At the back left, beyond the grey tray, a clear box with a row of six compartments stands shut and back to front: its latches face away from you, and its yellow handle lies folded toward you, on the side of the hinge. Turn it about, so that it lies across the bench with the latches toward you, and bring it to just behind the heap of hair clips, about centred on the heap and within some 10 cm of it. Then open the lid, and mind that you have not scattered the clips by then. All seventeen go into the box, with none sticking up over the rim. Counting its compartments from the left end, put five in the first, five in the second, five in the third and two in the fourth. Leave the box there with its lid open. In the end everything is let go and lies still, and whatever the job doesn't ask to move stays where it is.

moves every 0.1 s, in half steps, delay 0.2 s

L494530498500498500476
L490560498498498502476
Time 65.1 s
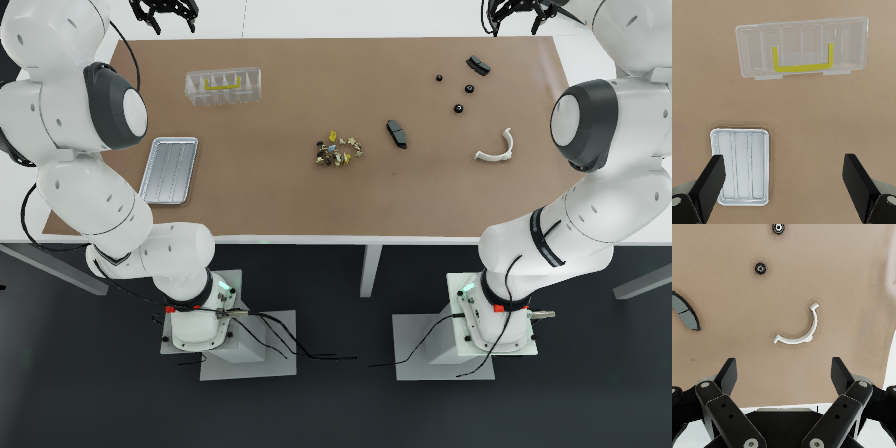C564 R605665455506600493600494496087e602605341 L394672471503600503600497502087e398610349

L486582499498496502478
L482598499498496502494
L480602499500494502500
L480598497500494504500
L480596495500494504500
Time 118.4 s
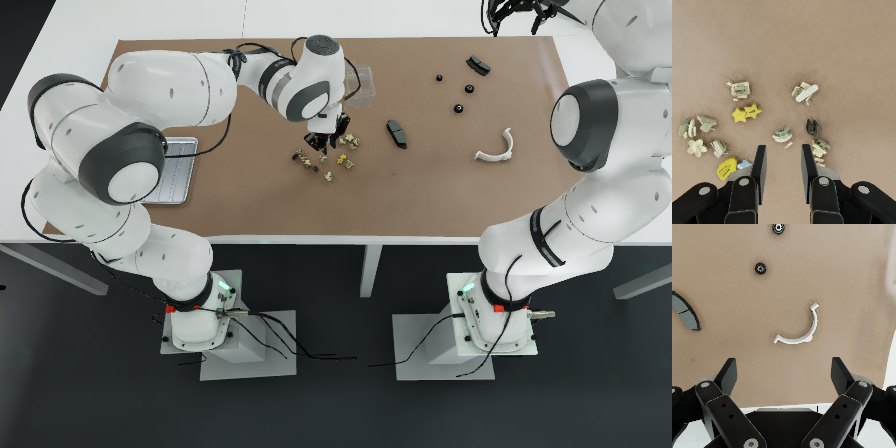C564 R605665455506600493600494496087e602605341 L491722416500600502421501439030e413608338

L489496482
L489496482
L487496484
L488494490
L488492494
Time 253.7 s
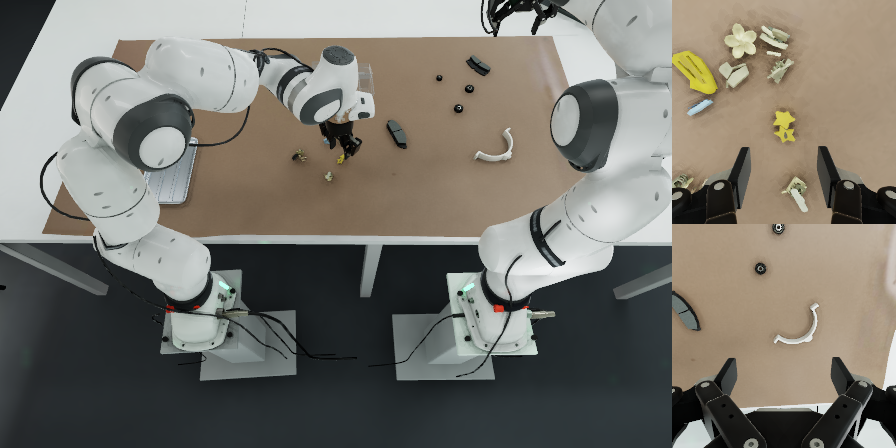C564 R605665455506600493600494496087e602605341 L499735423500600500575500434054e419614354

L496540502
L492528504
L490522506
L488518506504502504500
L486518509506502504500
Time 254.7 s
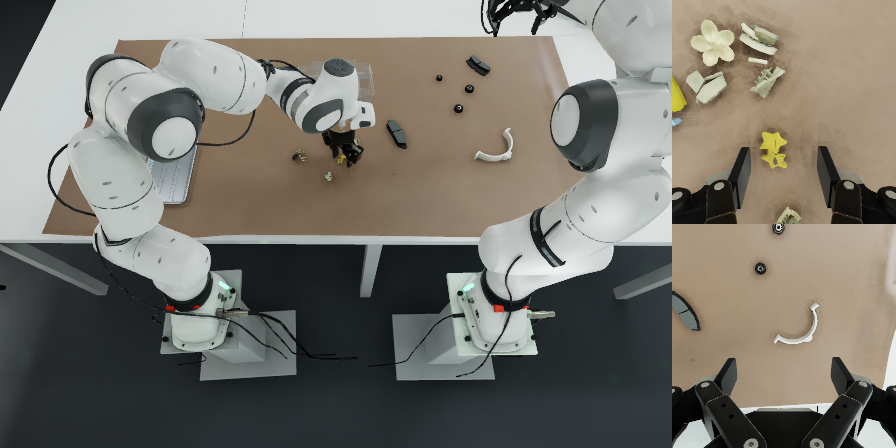C564 R605665455506600493600494496087e602605341 L501745422502600498575497434054e421616360

L484502509506502506500
L486502509506502506500
L486502509506502504500
L486502509504502504500
L486502509504502504500
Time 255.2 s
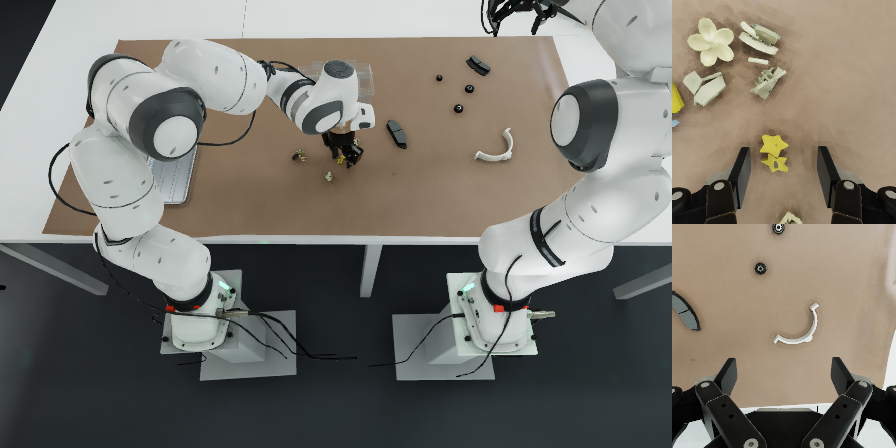C564 R605665455506600493600494496087e602605341 L501746422502600498576497435054e421617360

L486502509504502504500
L486502509504502504500
L486502509504502504500
L488502506504502504500
L492500504
L496500500
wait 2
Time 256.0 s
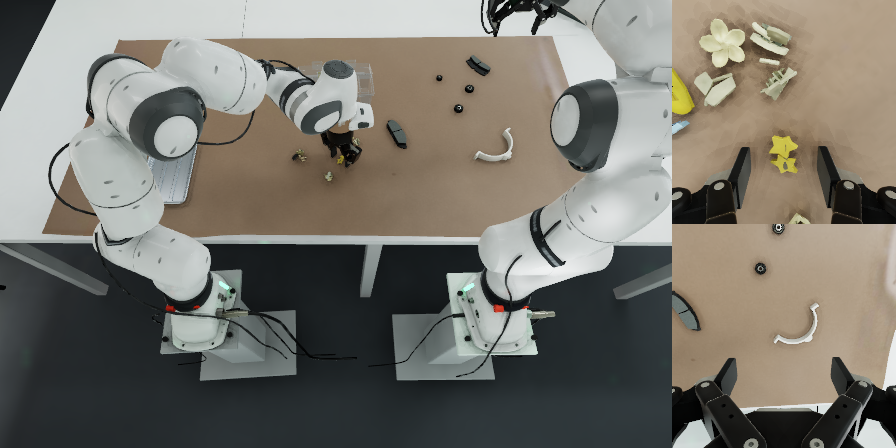C564 R605665455506600493600494496087e602605341 L500746423501600499575499434054e421617360

hold
hold
hold
hold
hold
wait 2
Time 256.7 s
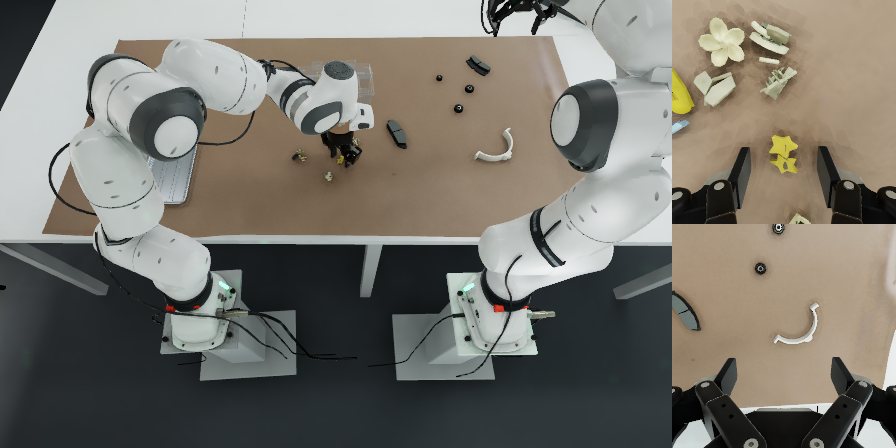C564 R605665455506600493600494496087e602605341 L500746423500600499575499434054e421617360

L498498500502500500460
L498498500502500500460
L498498498500500500460
L498498498500500500464
L498500496500500500479
L498500496500500500479
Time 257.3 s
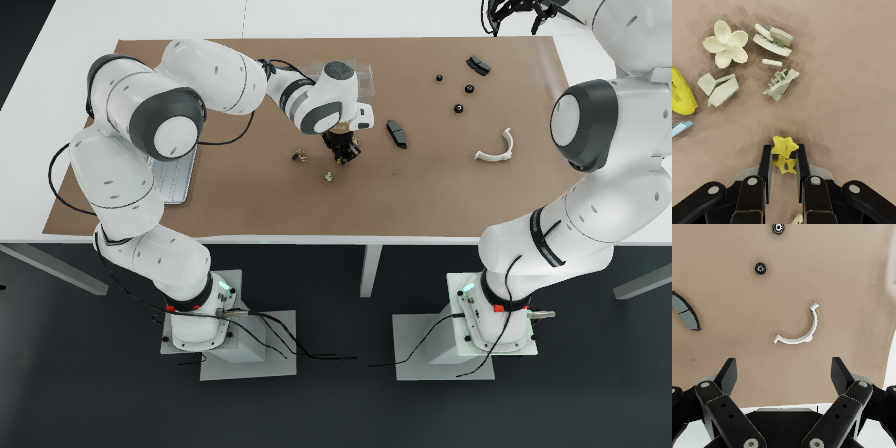C564 R605665455506600493600494496087e602605341 L500746423500600500575500434021e421617360

L498500496500500500479
L498500496
L498500496
L498500496
L498500496
L498462496
L498424496
L498402496500518500490
L498390492498534500490
L500392494496548500490
L500402496494552500490
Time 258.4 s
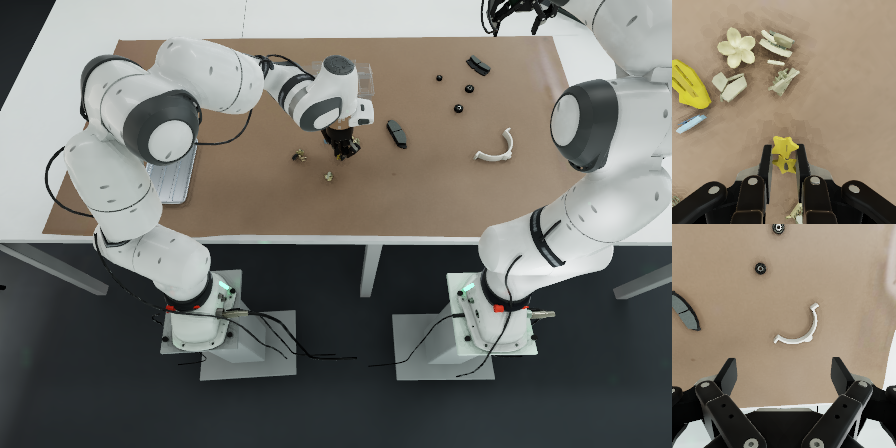C564 R605665455506600493600494496087e602605341 L499740424500600502573501431021e420615357

L498410506492554500490
L496416512492556500490
L495420520492556498490
L495420524492556498490
L495420526492556498490
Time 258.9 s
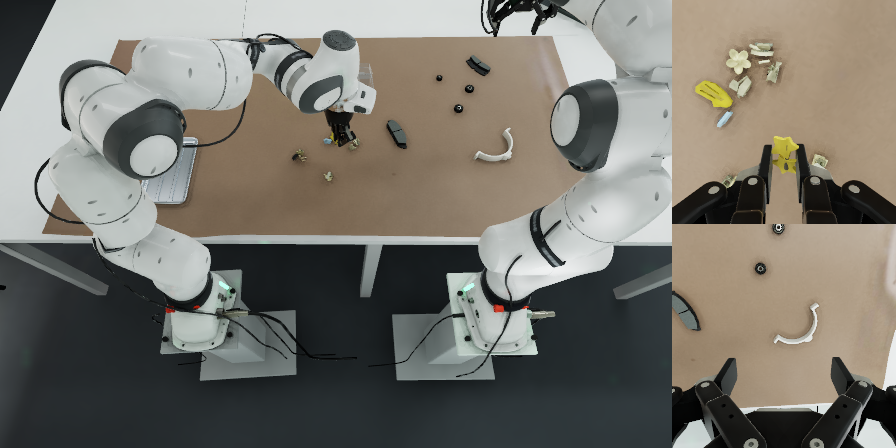C564 R605665455506600493600494496087e602605341 L499724425499600503547504412021e417611350

L497418526492556498490
L497416524492556498490
L497416524490558498490
L501436514490542498490
L502458504492524496490
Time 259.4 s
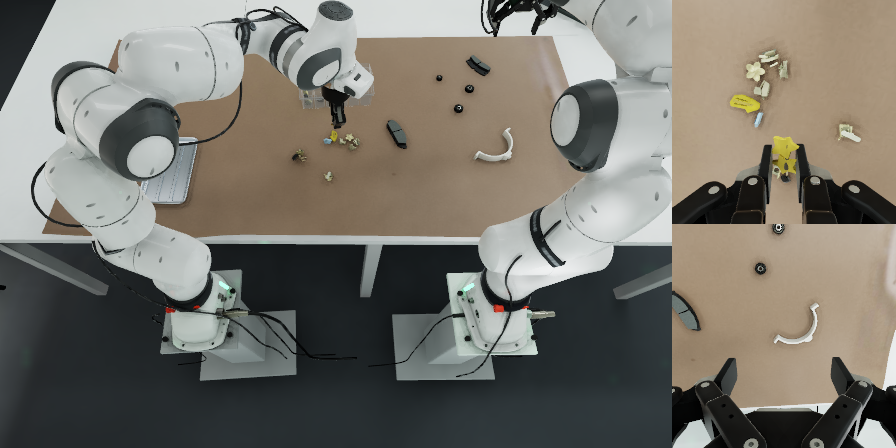C564 R605665455506600493600494496087e602605341 L497712432499600504514504401021e416611348

L506476496492512496490
L504486490492508496490
L504488490490506496490
L504488490490506496490
L504488492492506496490
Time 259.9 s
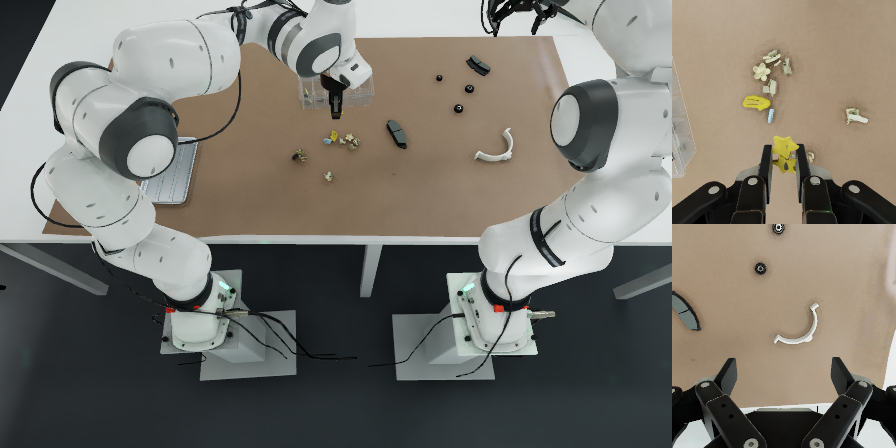C564 R605665455506600493600494496087e602605341 L496707434498600504502504400021e415611348

L504486492492506496490
L504486492492504496490
L504486492492504496490
L504486492492504496490
L504486492492504496490
L504486492492504496490
L502488496492504496490
L500490498496504498490
L500494500
hold
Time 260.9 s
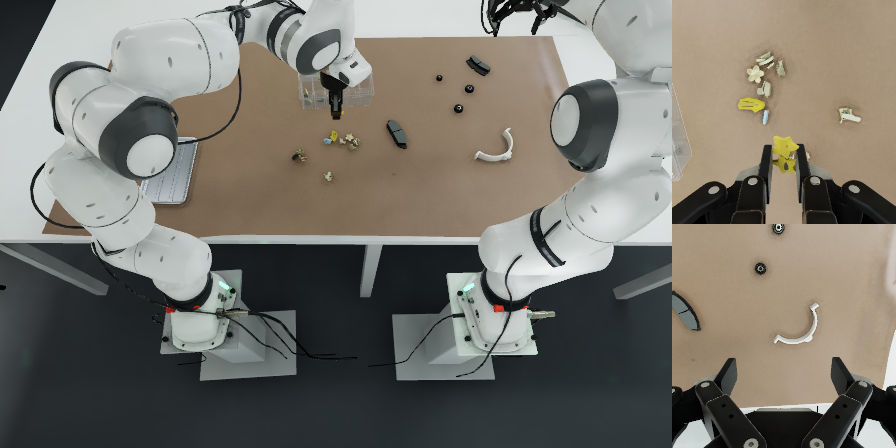C564 R605665455506600493600494496087e602605341 L497705433500600501500501400021e415611349

hold
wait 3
L503506520498516500490
L504512540498532500490
L506518558498542500490
L511526570498548500490
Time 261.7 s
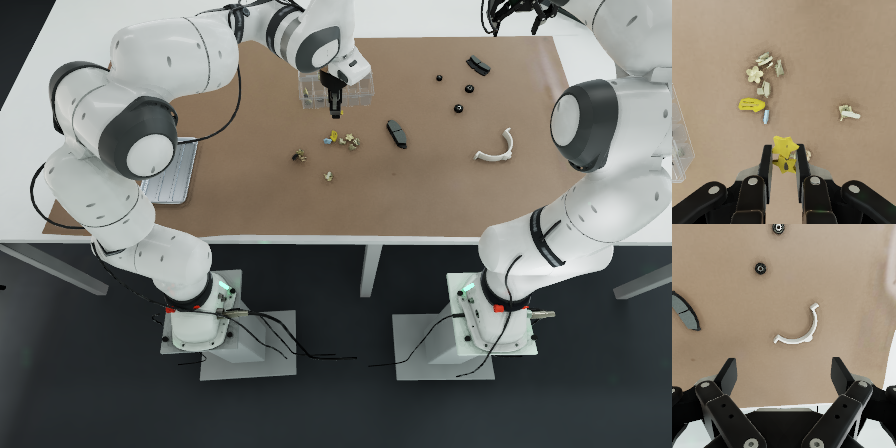C564 R605665455506600493600494496087e602605341 L496705433500600500495500400021e415611349

L515534577498550500490
L517540583500552502490
L517540585502552504490
L515538585502552504490
L515536583502552504490
